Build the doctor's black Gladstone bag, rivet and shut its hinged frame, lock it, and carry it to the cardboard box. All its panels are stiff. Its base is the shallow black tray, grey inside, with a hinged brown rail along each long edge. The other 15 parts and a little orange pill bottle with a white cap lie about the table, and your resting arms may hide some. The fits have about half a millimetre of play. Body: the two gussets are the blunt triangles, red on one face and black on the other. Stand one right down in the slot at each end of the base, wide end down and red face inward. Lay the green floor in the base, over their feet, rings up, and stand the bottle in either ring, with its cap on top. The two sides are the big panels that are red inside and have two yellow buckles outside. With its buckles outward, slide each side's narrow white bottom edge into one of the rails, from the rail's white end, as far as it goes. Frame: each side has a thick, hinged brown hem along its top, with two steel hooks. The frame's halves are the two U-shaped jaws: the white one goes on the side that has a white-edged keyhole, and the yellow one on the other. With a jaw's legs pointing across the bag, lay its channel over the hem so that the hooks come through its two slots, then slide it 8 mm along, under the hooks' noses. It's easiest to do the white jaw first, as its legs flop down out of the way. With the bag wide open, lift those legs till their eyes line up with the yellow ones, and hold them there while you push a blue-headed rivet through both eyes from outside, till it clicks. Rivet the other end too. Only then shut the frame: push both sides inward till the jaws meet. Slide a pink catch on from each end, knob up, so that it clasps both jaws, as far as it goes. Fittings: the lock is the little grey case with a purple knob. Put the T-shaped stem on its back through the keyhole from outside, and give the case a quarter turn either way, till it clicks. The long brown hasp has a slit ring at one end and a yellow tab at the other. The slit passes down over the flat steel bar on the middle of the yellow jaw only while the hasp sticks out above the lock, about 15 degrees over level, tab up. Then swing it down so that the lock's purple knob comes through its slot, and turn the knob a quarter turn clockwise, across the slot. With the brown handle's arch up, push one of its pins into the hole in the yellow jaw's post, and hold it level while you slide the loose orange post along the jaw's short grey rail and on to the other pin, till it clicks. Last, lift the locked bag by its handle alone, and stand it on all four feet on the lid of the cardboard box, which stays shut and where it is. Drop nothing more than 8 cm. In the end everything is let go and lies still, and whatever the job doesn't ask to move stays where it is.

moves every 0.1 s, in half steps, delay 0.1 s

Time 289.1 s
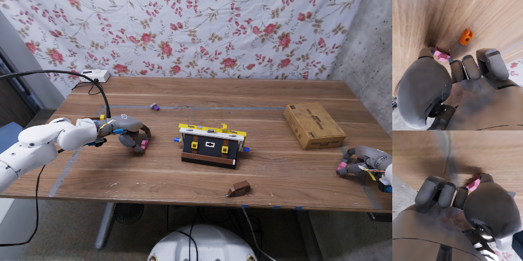C547 R629653347488598513427501431040e626566226 L448654373517599497519500598040e396578264

hold
hold
hold
hold
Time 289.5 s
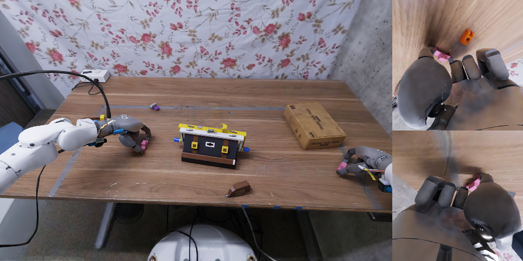C547 R629653347489598513427501432040e626565226 L448654373517598497519500598040e396578264

R498470500 L500470500
R496440499 L502440500
R472440514502492500490 L518428502
R446462520501486502490 L533436500
R436478520501486504490 L543448494
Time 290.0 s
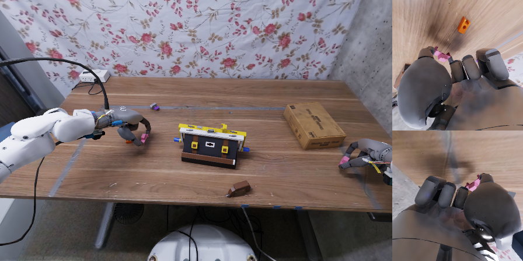C547 R625645348488598512429500430040e627562225 L450643373517598497518500598040e394576263

R433480523501486502490 L549452493502500500490
R430482524501486502490 L552452496
R426484525501484502490 L561452494
R452486521502490500490 L544468496
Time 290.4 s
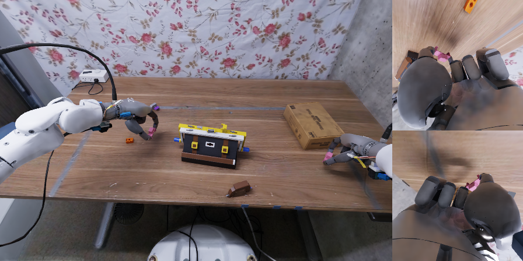C547 R610643351483598510437497422040e628561230 L461633372516599497518500598040e394576262

R452484519502488500490 L544466498504500499490
R441482521501486502490 L549464500
R425478521501484502490e497514522 L563456495
R448480518502490500490e495518513 L544470496
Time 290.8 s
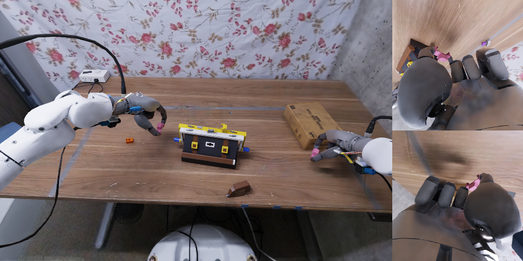C547 R599641353482598507444496417040e629562234 L470627371517599498517499599040e396578263

R448478518504490501490 L537482499
R442478519504486501490 L535496498
R427474520504482501490 L545498494
R453476517504488499490 L532498497
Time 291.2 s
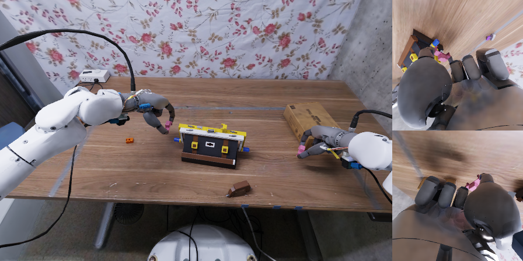C547 R587638355480598506452496413040e628564237 L477626370517599498517499599040e398580264

R451474515504488499490 L516496500
R443474513502486499490e493516519 L503496503
R427468513502482499490e491520522 L501496502
R449472515504488501490
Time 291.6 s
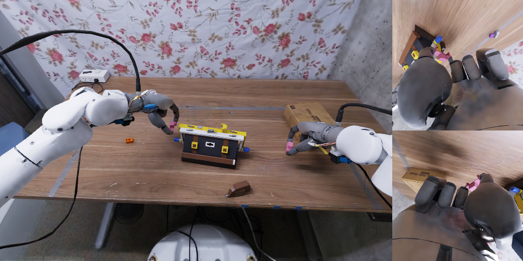C547 R577635356481598505460496408040e628565241 L478625370517599498518499598040e399581265

R450470513506488501490
R442470509504486499490
R426466507504482499490
R452470511504488499490
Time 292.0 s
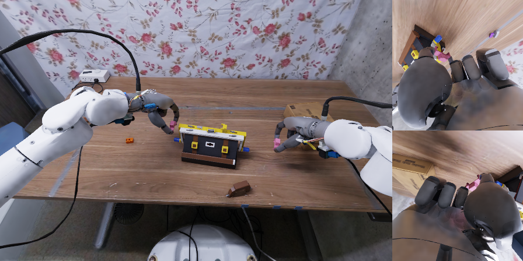C547 R567632357480598504468497405040e627566245 L478625370517599499518498598040e399581265

R454468510505488497490
R450470504505486497490e491514520
R444468503505486497490e489516518
R454472503504488499490
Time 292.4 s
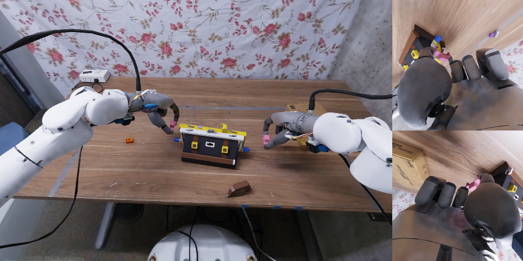C547 R556627357482598504478500403040e626568250 L479625370517599499518498598040e399581265

R466478504504492501490
R475484508504496499490
R477494509
R476494507
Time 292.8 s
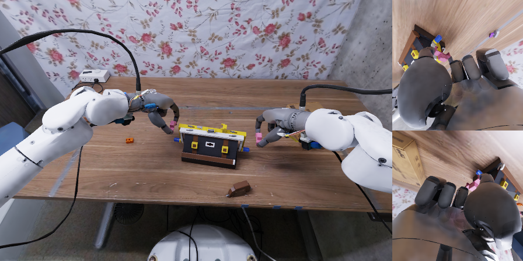C547 R551625357483598504481501402040e624570252 L479625370517599499518498598040e399581265

R480494507
R482494508502498500490
R484494508
R486494509
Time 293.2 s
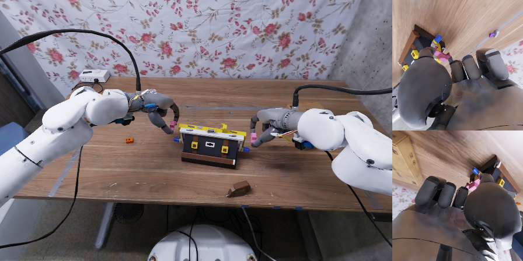C547 R547625357482598504482501402040e622572255 L479625370517599499518498598040e399581265

R488496507
R493496504
R499496504
R501494504
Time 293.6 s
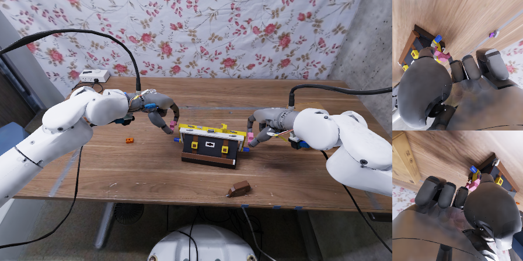C547 R545625357482598504482501402040e621574256 L479625370517599499518498598040e399581265

R501494504
R501494504
R501494504
R501496504
R501496504
R500498502
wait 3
R500502502 L506502499498500501490
R499502506496500499490 L513504499494502501490
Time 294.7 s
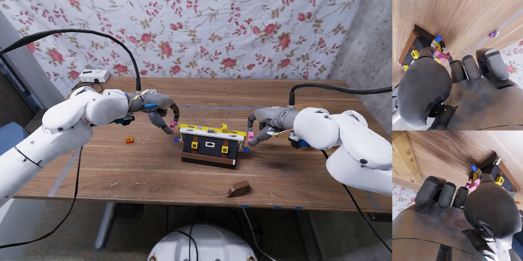C547 R545625358482598505482501402040e621574256 L479625370517599498518499598040e399581265

R499502506 L512502501494504501490
R499498504 L503500503
hold
hold
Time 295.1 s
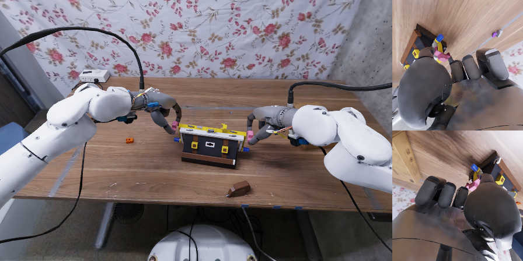C547 R545625359483598503482500402040e621574257 L480625370516599495519501598040e400581268

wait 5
R498502501 L504500499
R493502502498502500490 L506500499500502500490
R493500502 L508500500
R491496504 L506498501
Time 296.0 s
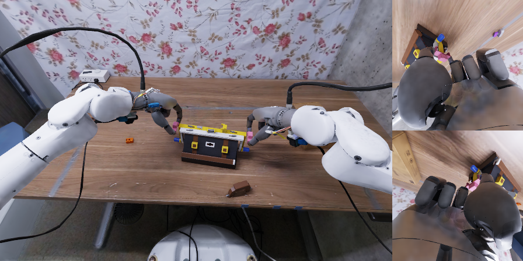C547 R544625359483599502481499402040e620575258 L481626370516599495520502598040e401582268

R493496502 L506500499
R493498502 L506500499
R491500502 L506500499
R491500502 L508500500
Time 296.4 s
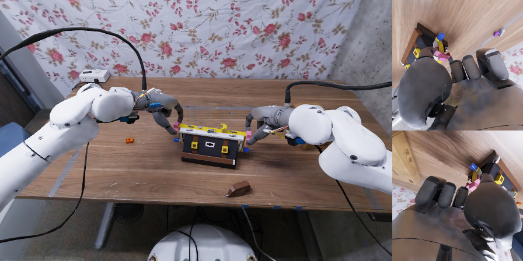C547 R544625359483599502481499402040e620575259 L482626370516599495520502598040e401582268

R493500502 L509500498
R493500502 L507500496
R489500502 L512500495
R487500503 L513500497
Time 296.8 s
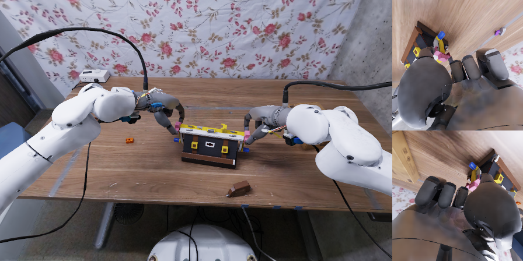C547 R542625359483599503481499402040e619576260 L483626370516599495520502598040e402582268

R485500503 L515500495
R485500503 L515500495
R485500503 L515500495
R485500503 L515500495
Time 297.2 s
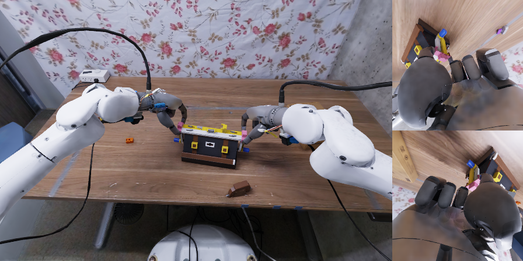C547 R540625360483599503481499402040e617577261 L485626369516599495520502598040e403583269

R485500503 L514500495
R485500503 L514500495
R491500502 L509500496
R496500501 L507500498
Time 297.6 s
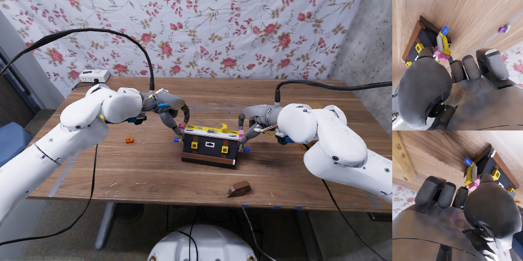C547 R538625360483599503481499402040e616579263 L488626369516599495520502598040e404584269

hold
hold
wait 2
R494500501 L504500499
R491500502 L509500498
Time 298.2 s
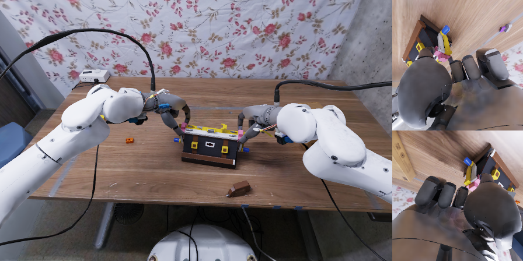C547 R537625360483599503481499402040e615579264 L488626369516599495520502598040e404584269

R487500503 L511500497
R487500503 L511500497
R492500500 L507500498
R492498498 L507500498
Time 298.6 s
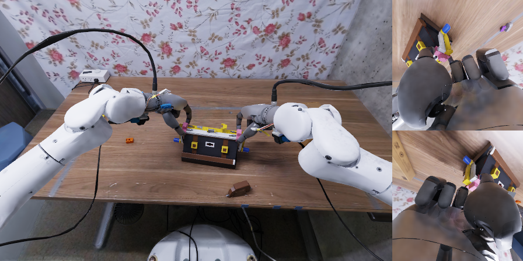C547 R536625361484599503480499402040e614580265 L489626369516599495519502598040e405584270

R492500498 L507500498
R492500498 L507500498
R492500498 L505500495
R492500498 L505500495
R492500498 L505500497
R493500496 L505500497
R493500496500498500518 L505500497500502500518
R492500498500498500518 L505500497500502500518
R492500498500498502516 L505500497500500500516
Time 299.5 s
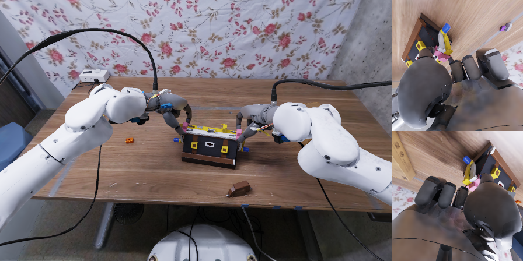C547 R536625361484599503481499402044e614580265 L490626368516599495520502598045e405585270

hold
L495498503
L496500501
L496502501
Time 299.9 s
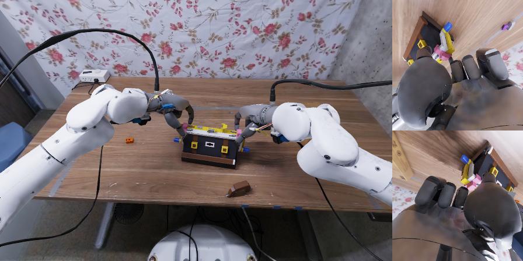C547 R535625361483599502481499402051e614580265 L491625368516599495520502598052e405585270

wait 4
R504476499 L495470503
R509450498 L491442504
R512432503 L468428523506504508500
R513428505 L446434538510506517500
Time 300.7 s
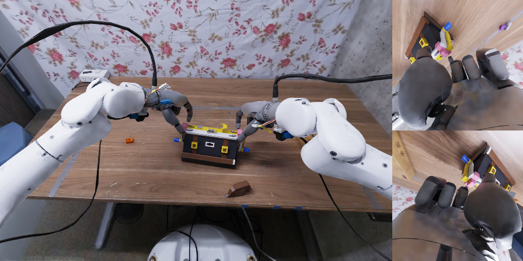C547 R536618360483598501482498402051e615578266 L488618368514599495521502598052e403582272

R509456504 L431462547511508523500
R505480505 L430482551513508524500
L433496550513506524500
L435498546512506526500
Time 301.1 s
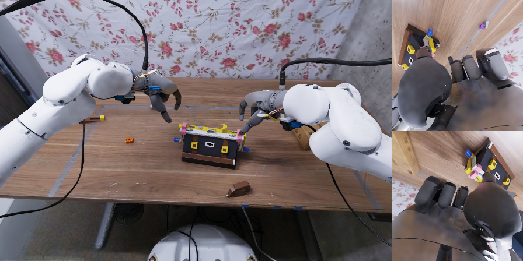C547 R537613360483598502482499402051e617575268 L477614376500600501526499597052e400576276

L436498544510508525500
L438496545511508523500
L437498549512508526500
L439502549512508528500
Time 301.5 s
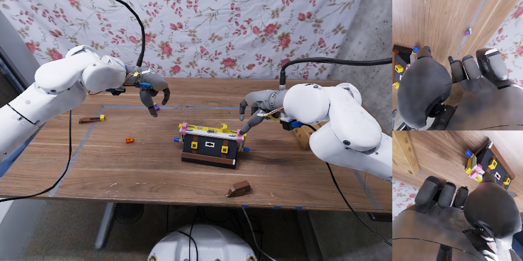C547 R537613361483598502481499402051e617575268 L465615384483598509532496595052e398571279

L448502543511506523500
L456508547512508526500
L456516553513510530500
L473512537509508521500
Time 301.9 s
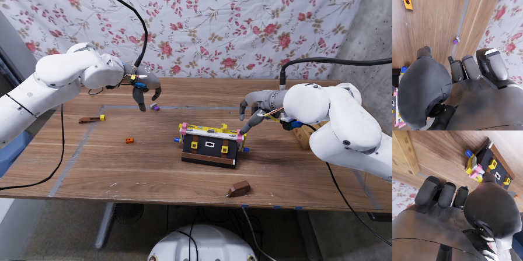C547 R537613361483598502481499402051e617575268 L454617393466592519538495592052e398568283

L487516538509508521500
L486526550513512530500
L497542557514514534500
L509546556514514534500
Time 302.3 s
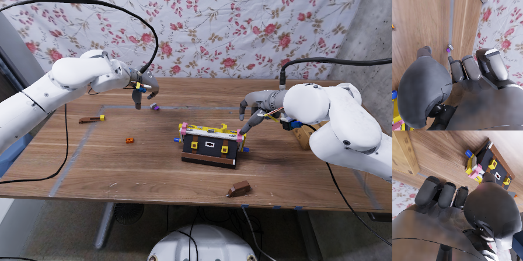C547 R537613361483598502481499402051e617575268 L448623404447579531546496589052e402568288

L515530532508508518500
L526532527506508516500
L525538541510510525500
L529540532507510520500
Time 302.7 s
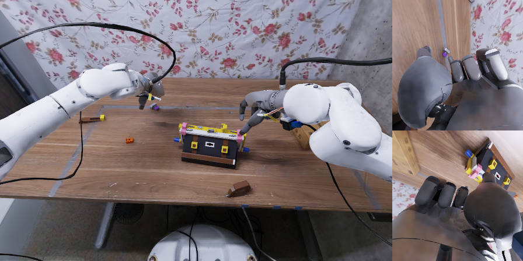C547 R537613361483598502481499402051e617575268 L449630411437566540551498586052e408570293

L536542529507510520500
L528538538511508523500
L533542533509508521500
L529526517504506509500
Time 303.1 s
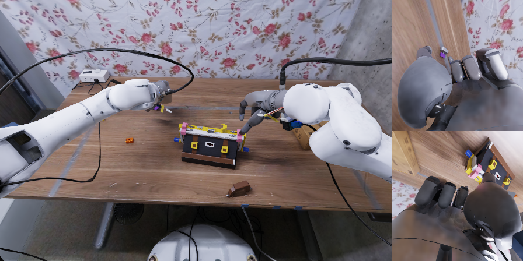C547 R537613361483598502481499402051e617575268 L453639418430553547556501583052e417572297

L521518515504504509500
L513514522505504512500
L518520519503506511500
L519516515502504507500
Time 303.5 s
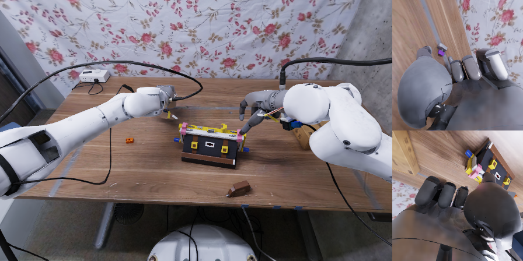C547 R537613361483598502481499402051e617575268 L455642420428548550558502582052e422574299

L514510512503504505500
L512508511503504505500
L510510511502502507500
L512508511502502507500
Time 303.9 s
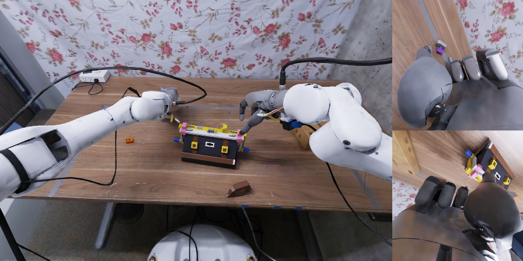C547 R537613361483598502481499402051e617575268 L457645423426543552559503580052e426574301

L514508512503504505500
L510504509
L505500503
L503496503
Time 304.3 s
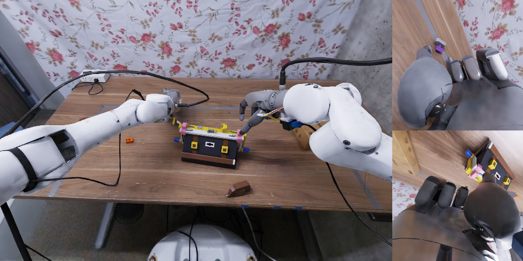C547 R537613361483598502481499402051e617575268 L458647424426541554560504580052e429575302

L503496503
L503496503
L503496503
L504496501
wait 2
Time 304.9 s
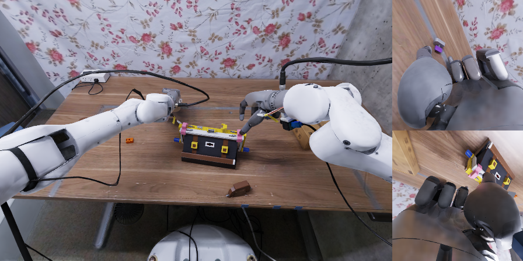C547 R537613361483598502481499402051e617575268 L458646424427541554561504579052e429574302

hold
hold
L489512512
L478522522
L472524522
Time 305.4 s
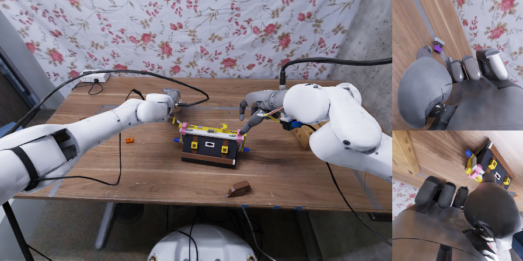C547 R537613361483598502481499402051e617575268 L457648426427541555561503579052e430574302

L480518516
L485510513500500502493
L487508511500500500493
L487506511
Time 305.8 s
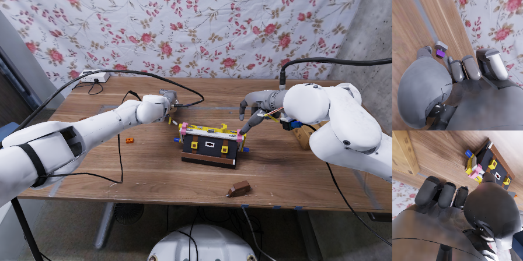C547 R537613361483598502481499402051e617575268 L453651429427541554561504579048e433574304

L487506511
L487504509
L490506508500500502487
L490508506500500502487
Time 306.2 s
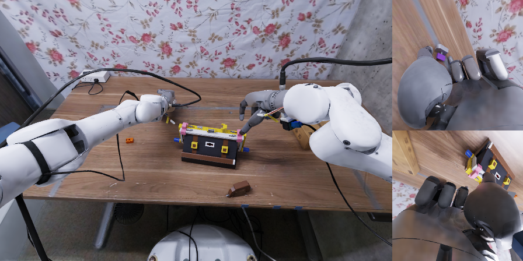C547 R537613361483598502481499402051e617575268 L451652430427541554561504579040e435573305

L495506503
L498502501500500500468
L500500502500500500467
L500500502500500500476
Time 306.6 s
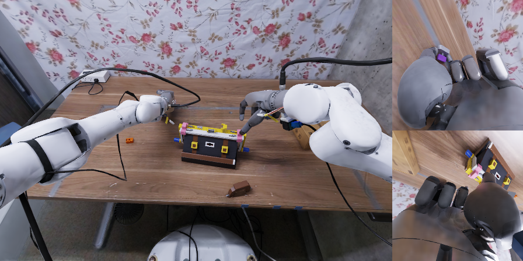C547 R537613361483598502481499402051e617575268 L450653431426541554561504579027e436573305

L500500500502500500476
L500500500502500500476
hold
L497504497
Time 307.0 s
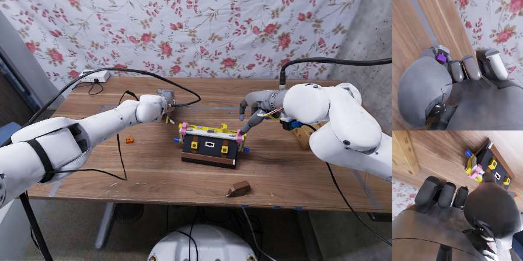C547 R537613361483598502481499402051e617575268 L451652431427540555561504579027e436573305

L499504498
hold
hold
hold
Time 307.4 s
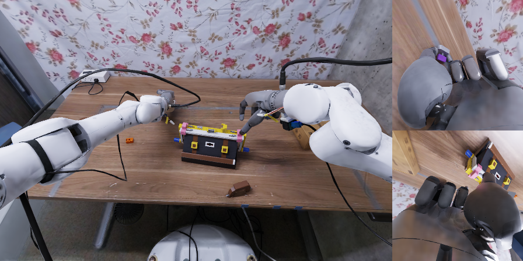C547 R537613360483598502481499402051e617575268 L451653431427540555561504579027e436573305

hold
L498500500500500500505
hold
hold
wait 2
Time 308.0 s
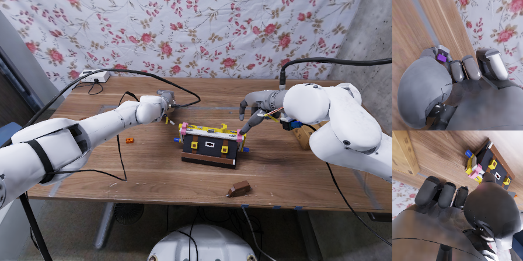C547 R537613360483598502481499402051e617575268 L451653431426540555561504579027e436573305

L500500500500500500514
L500500500500500500513
L500500500500500500507
hold
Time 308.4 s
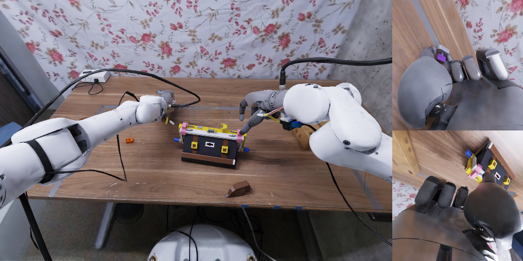C547 R537613360483598502481499402051e617575268 L451653431426540555561504579034e436573305

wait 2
L500500502500502500500
L497500505500506500500
L497500503
L493498502
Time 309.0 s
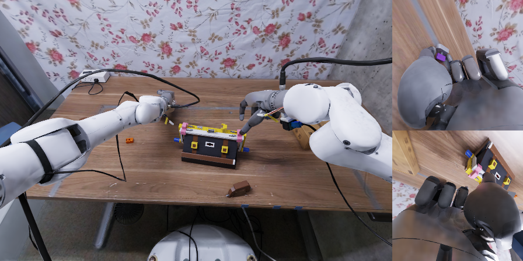C547 R537613360483598502481499402051e617575268 L451653431428540556563504578034e436573305

L496498501500500500464
L498500501500500500464
L500498502500500500475
L502498500500500500475
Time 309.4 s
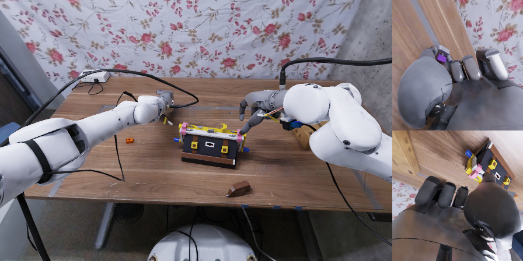C547 R537613360483598502481499402051e617575268 L450653431428540556563504578028e435573305

L502498500500500500475
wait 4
L500470500
L500440500
L506410493499504498490
L508396483499508498490
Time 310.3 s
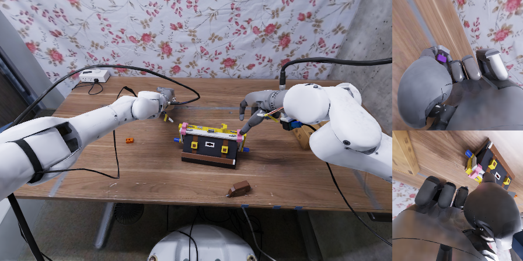C547 R537613360483598502481499402051e617575268 L452645429429542556564506577028e428571304

L517388471497512497490
L521390462497514497490
L531398450495518497490
L538410437493522496490
